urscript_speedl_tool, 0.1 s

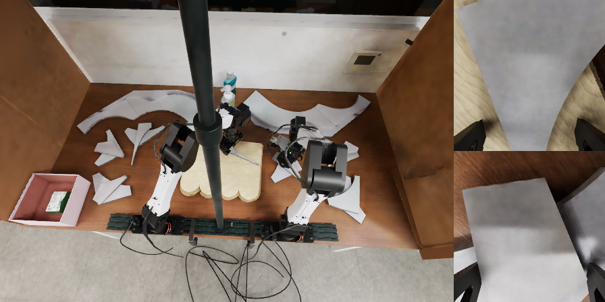R 269 892 445, 1 100 2, 70 -2 72, 72. L 7 870 498, -1 100 -1, 62 1 79, 65. Camera 916, 0 87 48, 100 1 0

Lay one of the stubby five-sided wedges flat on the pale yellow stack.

speedl(in_tool([0.029, 0.035, -0.156, -0.15, 0.11, 0.09]), a=5) # right
rq_move(170) # right
speedl(in_tool([0.001, 0.032, -0.127, -0.23, 0.00, 0.00]), a=5) # left
rq_move(79) # left
